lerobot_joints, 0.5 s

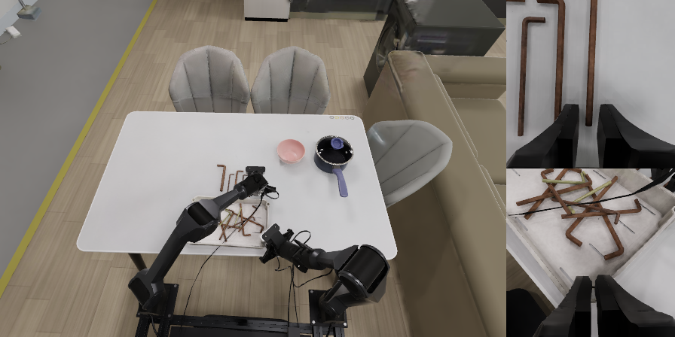R joints 46 86 -15 1 -21 -2, 203 -80 54, 48 50 -72, 72 -69 0, 2. L joints -42 141 -117 16 56 -49, 431 -36 15, 33 0 -94, -2 -100 -1, 15. Camera -140 -42 1045, 56 2 -83, 4 -100 0
{"right_j1.pos": 46.1, "right_j2.pos": 86.1, "right_j3.pos": -15.2, "right_j4.pos": 1.3, "right_j5.pos": -20.9, "right_j6.pos": -1.5, "right_grip.pos": 2, "left_j1.pos": -41.7, "left_j2.pos": 141.5, "left_j3.pos": -116.9, "left_j4.pos": 15.5, "left_j5.pos": 56.2, "left_j6.pos": -48.5, "left_grip.pos": 19}

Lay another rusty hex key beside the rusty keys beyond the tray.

{"right_j1.pos": 46.0, "right_j2.pos": 86.1, "right_j3.pos": -15.3, "right_j4.pos": 1.0, "right_j5.pos": -20.2, "right_j6.pos": -1.3, "right_grip.pos": 3, "left_j1.pos": -42.2, "left_j2.pos": 132.3, "left_j3.pos": -112.8, "left_j4.pos": 12.0, "left_j5.pos": 66.4, "left_j6.pos": -61.4, "left_grip.pos": 19}
